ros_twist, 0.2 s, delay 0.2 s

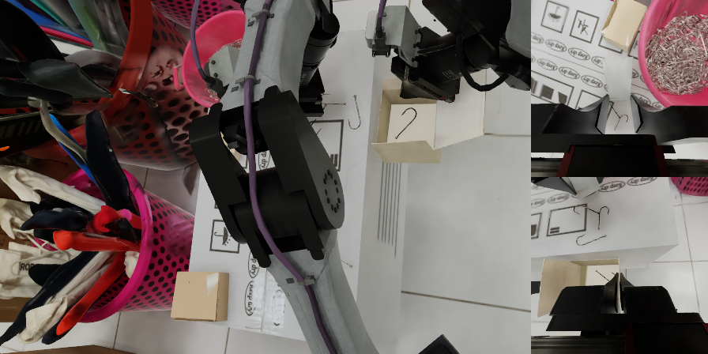R 328 -74 -29, 59 63 -50, 68 -73 -12, 2. L 409 66 27, 25 67 -70, 91 -40 -6, 42. Camera 0 5 697, 46 20 -86, -55 -70 -46

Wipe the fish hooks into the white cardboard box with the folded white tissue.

right_twist: {linear: {x: 0.024, y: 0.023, z: 0.007}, angular: {x: 0.00, y: 0.00, z: 0.00}}
right_gripper: {position: 0.000}
left_twist: {linear: {x: -0.009, y: -0.037, z: -0.013}, angular: {x: -0.05, y: -0.02, z: -0.16}}
left_gripper: {position: 0.000}
